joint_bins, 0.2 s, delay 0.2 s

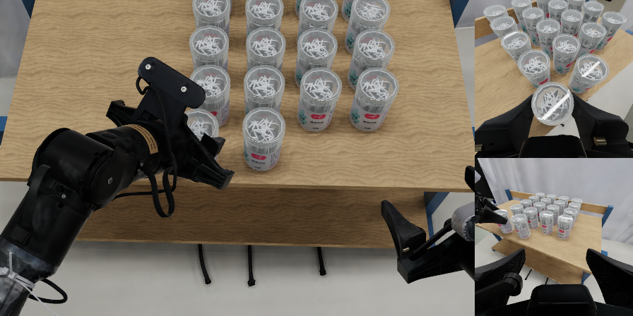R joints 21 47 -60 -2 43 2, 248 -203 403, 85 31 -42, 34 -94 0, 98. L joints -31 93 -98 -7 58 8, 365 52 353, 54 -43 -72, -61 -79 1, 50. Camera 5 20 989, 45 -2 -89, -5 -100 0

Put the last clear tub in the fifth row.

128 128 128 128 128 128 251 128 128 129 128 127 128 24
